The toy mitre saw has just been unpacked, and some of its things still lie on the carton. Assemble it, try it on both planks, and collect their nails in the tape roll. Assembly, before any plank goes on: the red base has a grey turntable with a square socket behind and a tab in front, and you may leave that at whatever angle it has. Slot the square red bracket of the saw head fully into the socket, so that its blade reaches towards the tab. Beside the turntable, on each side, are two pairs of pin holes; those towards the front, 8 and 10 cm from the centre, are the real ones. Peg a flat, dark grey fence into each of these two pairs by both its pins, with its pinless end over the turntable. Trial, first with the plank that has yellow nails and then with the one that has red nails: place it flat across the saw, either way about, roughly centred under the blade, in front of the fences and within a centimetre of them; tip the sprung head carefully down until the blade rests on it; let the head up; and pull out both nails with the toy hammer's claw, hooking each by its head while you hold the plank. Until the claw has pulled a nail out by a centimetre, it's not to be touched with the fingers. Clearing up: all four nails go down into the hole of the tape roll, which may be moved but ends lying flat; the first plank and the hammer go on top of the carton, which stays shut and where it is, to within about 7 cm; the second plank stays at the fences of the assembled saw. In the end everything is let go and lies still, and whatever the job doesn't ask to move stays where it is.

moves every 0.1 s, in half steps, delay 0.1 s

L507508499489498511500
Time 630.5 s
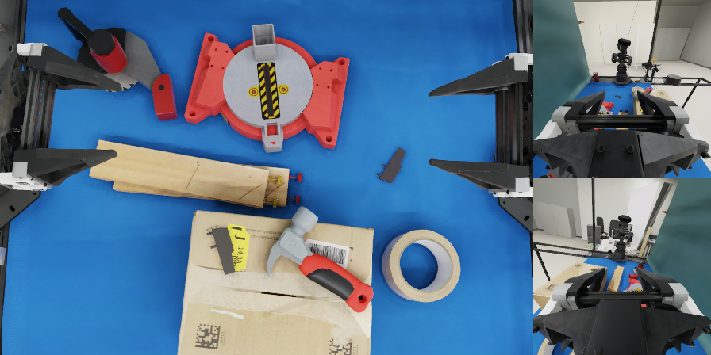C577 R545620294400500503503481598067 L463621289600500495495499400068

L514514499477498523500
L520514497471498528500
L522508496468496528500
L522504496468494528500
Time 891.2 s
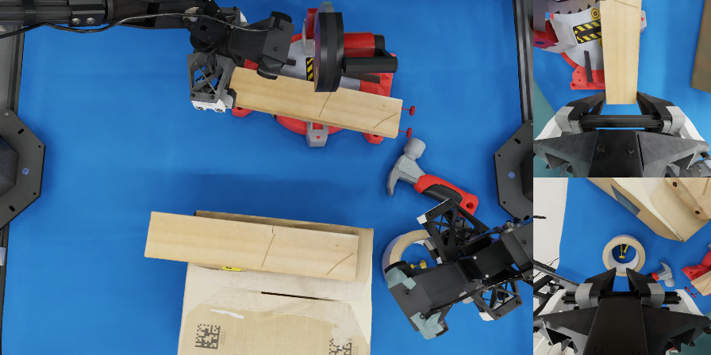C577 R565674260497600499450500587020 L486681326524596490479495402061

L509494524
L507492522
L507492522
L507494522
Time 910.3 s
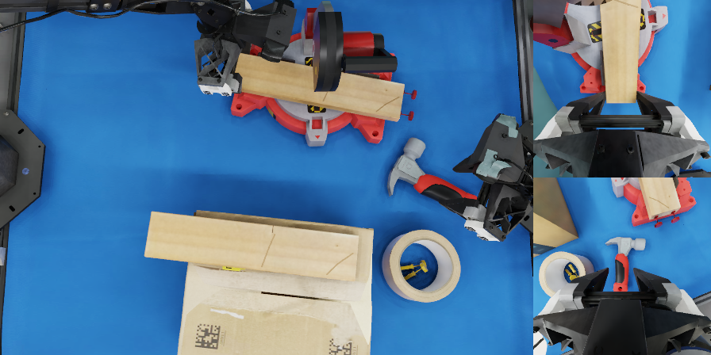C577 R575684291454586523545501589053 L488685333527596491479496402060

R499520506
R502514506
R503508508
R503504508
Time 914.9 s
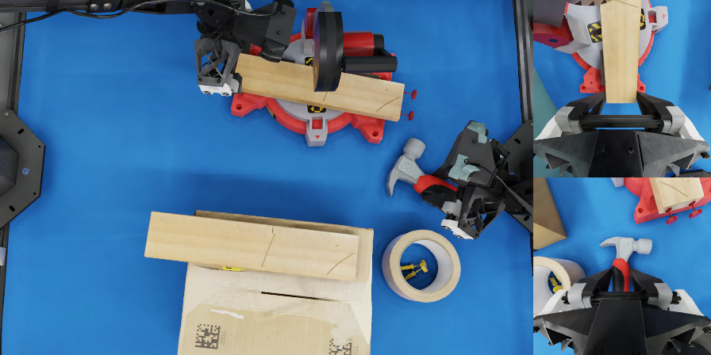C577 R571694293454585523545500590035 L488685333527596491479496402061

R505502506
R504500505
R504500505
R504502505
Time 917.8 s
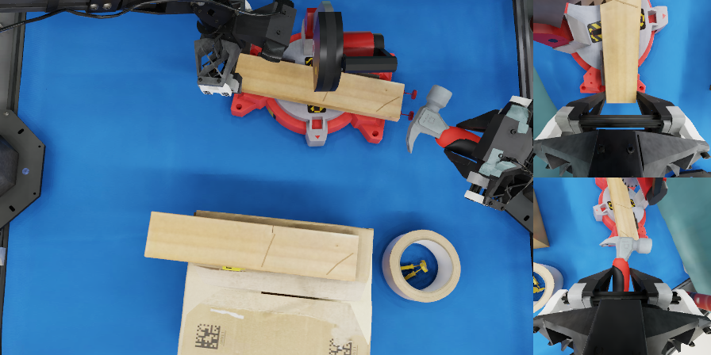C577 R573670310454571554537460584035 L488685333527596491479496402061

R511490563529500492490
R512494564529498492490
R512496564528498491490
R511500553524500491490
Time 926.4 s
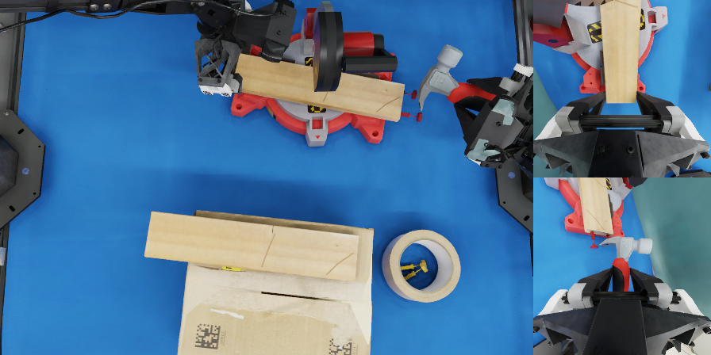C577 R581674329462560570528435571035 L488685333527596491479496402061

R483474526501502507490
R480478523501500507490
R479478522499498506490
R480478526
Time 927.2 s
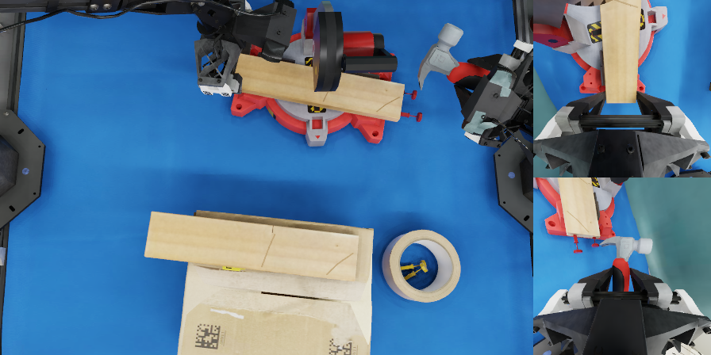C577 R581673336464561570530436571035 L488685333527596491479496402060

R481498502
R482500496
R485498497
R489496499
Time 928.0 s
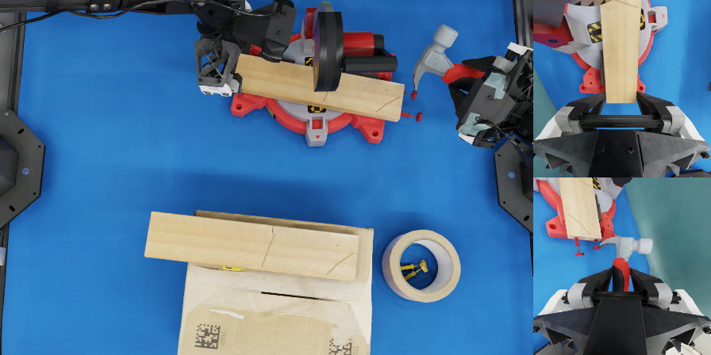C577 R580674335463560571531436570035 L488685333527596491479496402060

R490494500
R491492502
R493492501
R493492501
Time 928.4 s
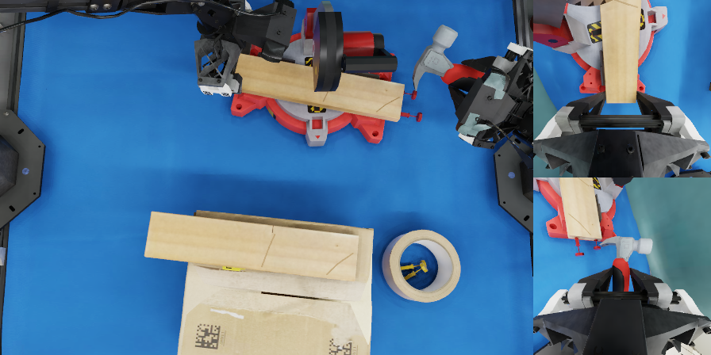C577 R579674335463560571530436570035 L488685333527596491479496402060

R490494500
R491494502
R491492502
R493492501
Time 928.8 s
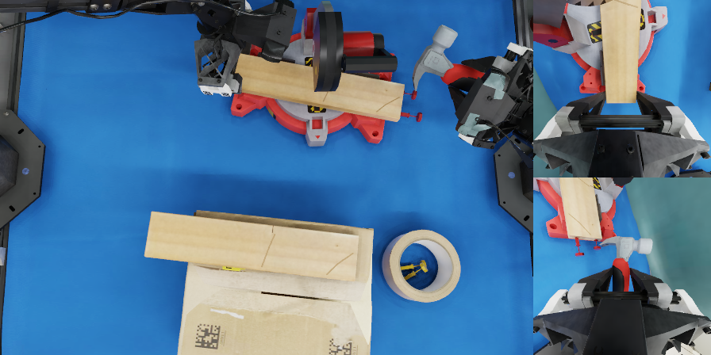C577 R579674335463560571530436570035 L488685333527596491479496402060

R492492499
R490492500
R486492501
R483492501499498506490
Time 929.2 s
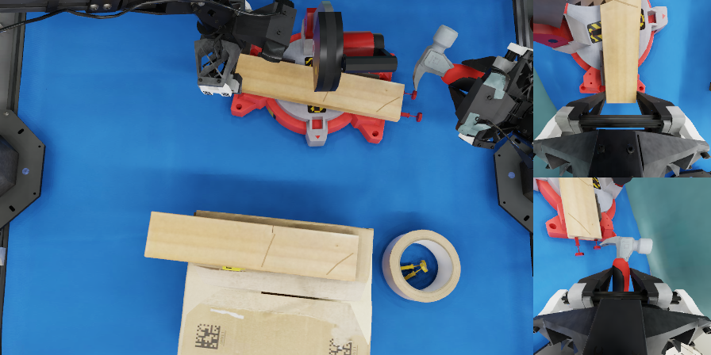C577 R580674335464560571530436570035 L488685333527596491479496402061

R481490502501498507490
R481490502501500507490
R483492501
R484494500
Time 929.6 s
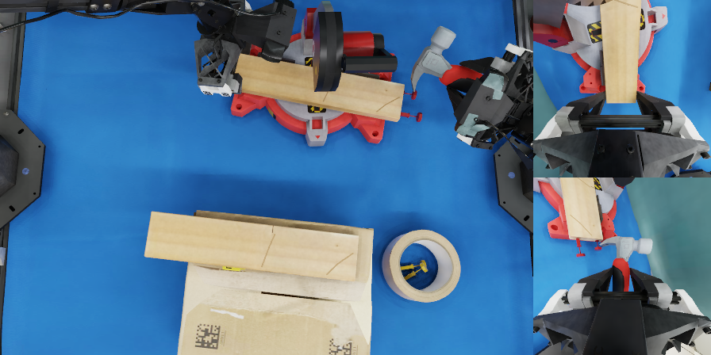C577 R579675335463560571531436570035 L488685333527596491479496402061

R482494496
R482496494
R481496492501498504490
R485496494
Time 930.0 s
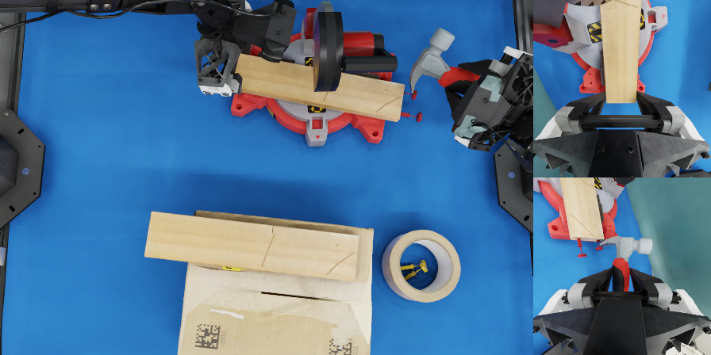C577 R578676334463560571532436570035 L488685333527596491479496402061

R486496496
R488494497
R489492499
R492494499
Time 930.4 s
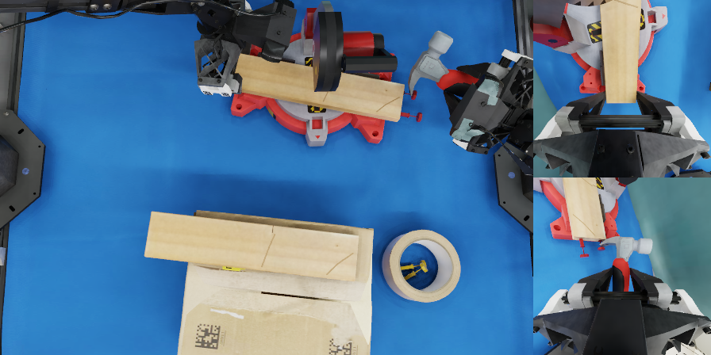C577 R578676334464560571532436570035 L488685333527596491479496402061

R496498501501496502490
R496498501
R496498501
R494496499
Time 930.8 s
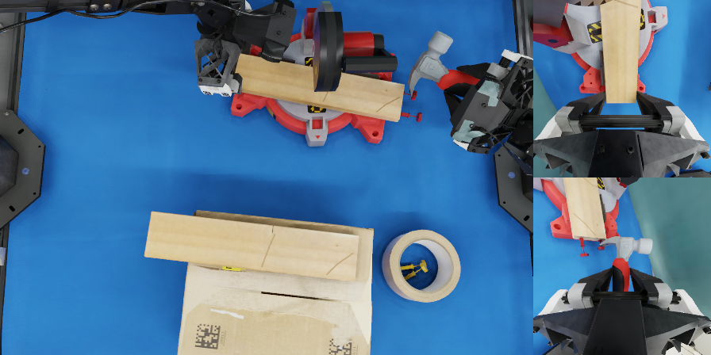C577 R578676334463560571531436570035 L488685333527596491479496402061

R494496499
R493496498
R493496501
R493494501
R493494501
R493494501
R493494501
R492496499
R492496499
R493494501
R494496502
R491500502
R491502502
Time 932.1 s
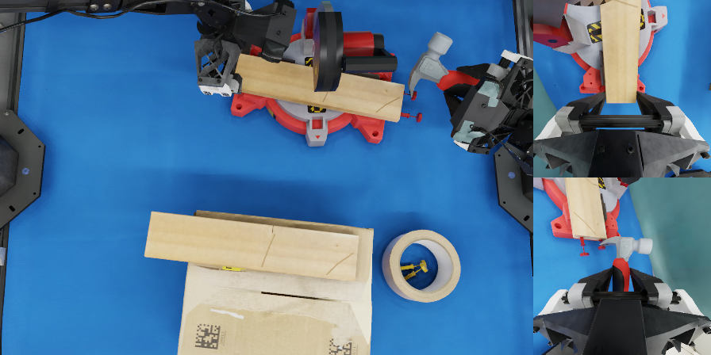C577 R578677334462560571530436571035 L488685333527596491479496402061

R494502502
R497502502
R500504503
R498504501
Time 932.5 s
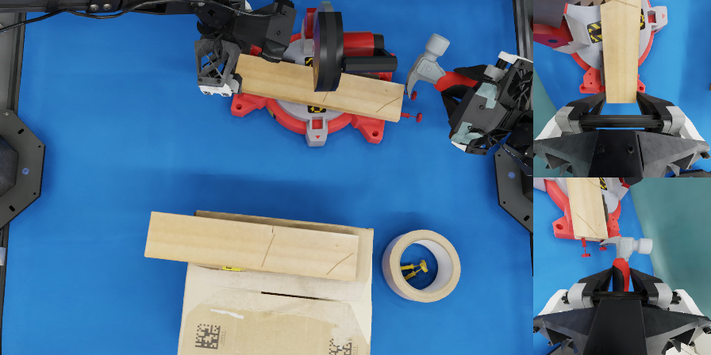C577 R577678334461560570530436571035 L488685333527596491479496402061

R498504501
R499504498
R500502497
hold
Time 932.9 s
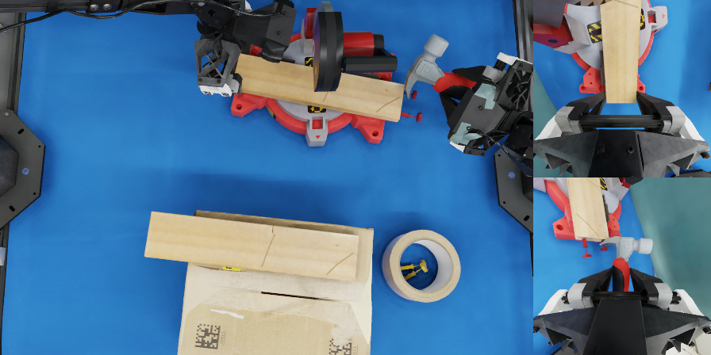C577 R577678334462560571531436571035 L488685333527596491479496402061

hold
hold
hold
R504500499
R506500498
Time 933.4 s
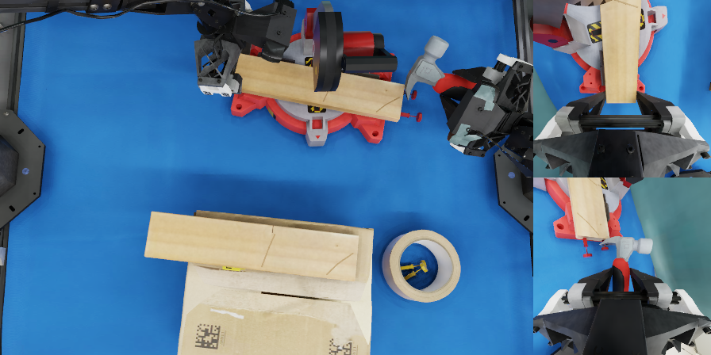C577 R577679333462560571530436570035 L488685333527596491479496402061

R509498498
R510498500
R510498500
R507500499
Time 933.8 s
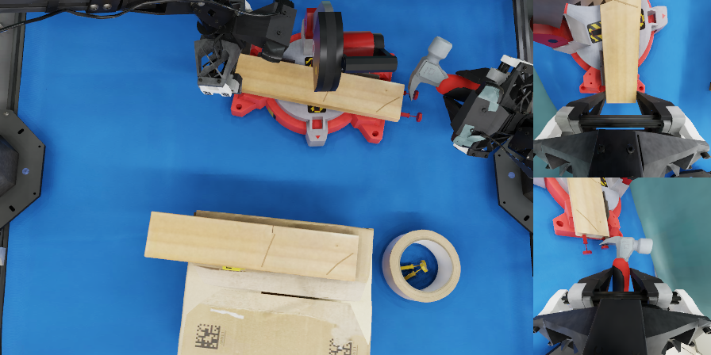C577 R579679333462560571531436571035 L488685333527596491479496402061

R509500498
R508498497
R509500498
R509500498
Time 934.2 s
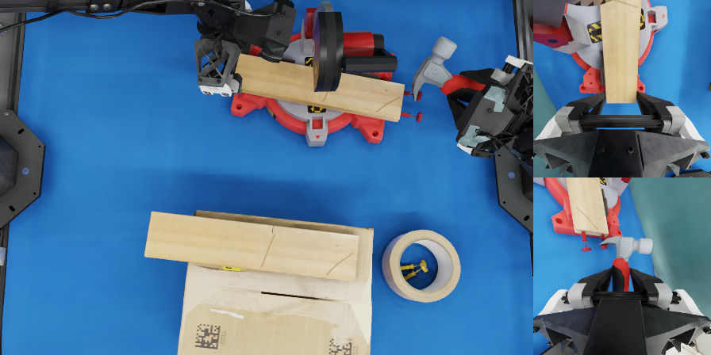C577 R581679333462560571531436570035 L488685333527596491479496402061

R506500498
R502500499
hold
hold
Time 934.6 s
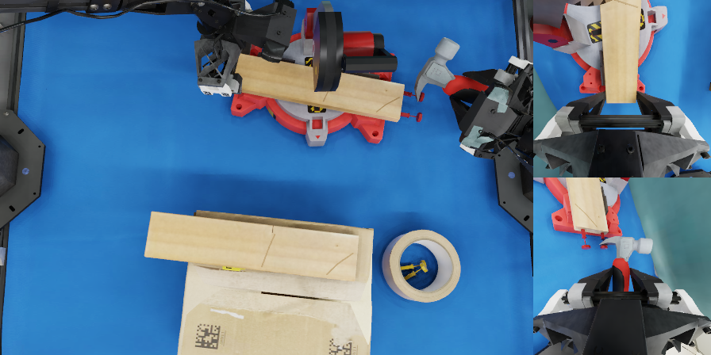C577 R581679333462559571531436570035 L488685333527596491479496402061

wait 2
R497496502
R495492507
R496490508
R496488511
R496484511
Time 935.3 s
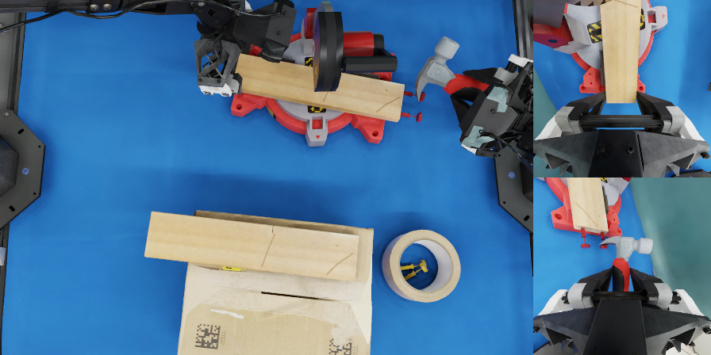C577 R582678333462560570529435571035 L488685333527596491479496402061

R494482512
R494474515498504504490
R494466518
R478456494495500509490
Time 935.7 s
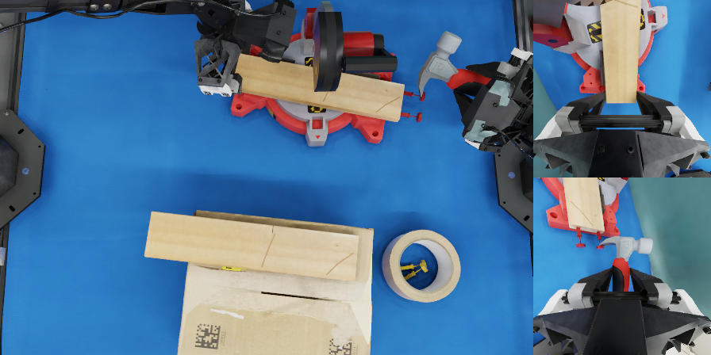C577 R583675335463561570528435571035 L488685333527596491479496402061

R464448470490494516490
R451450444484486515490
R450456430481486515490
R451460424481486512490
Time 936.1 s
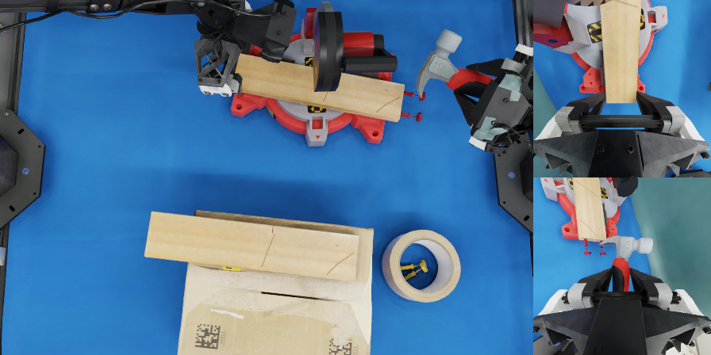C577 R578669329457563564528442576035 L488685333527596491479496402061

R462470446486488508490
R464470444487488506490
R462464438482490504490
R454462422480484503490
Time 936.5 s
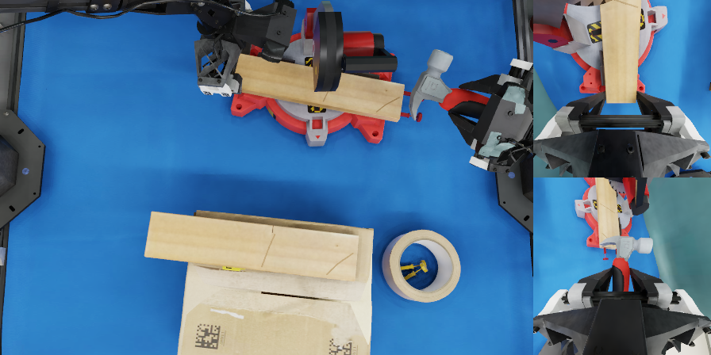C577 R573666319452568556524449583035 L488685333527596491479496402061

R463468443485488504490
R461468444485490504490
R457462435484490502490
R451456424482486504490
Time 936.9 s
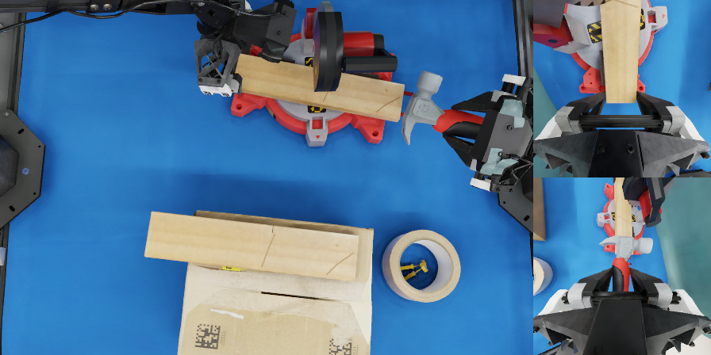C577 R568663309450573547519457588035 L488685333527596491479496402061

R460464442485488504490
R457462445487488506490
R452458439484488505490
R443452428482486506490
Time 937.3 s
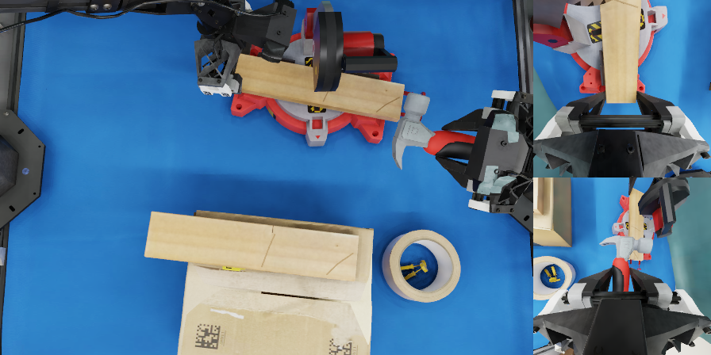C577 R562659300448577538513463592035 L488685333527596491479496402061

R457462445487490506490
R454462445487490506490
R446458438485488507490
R436454428482484506490
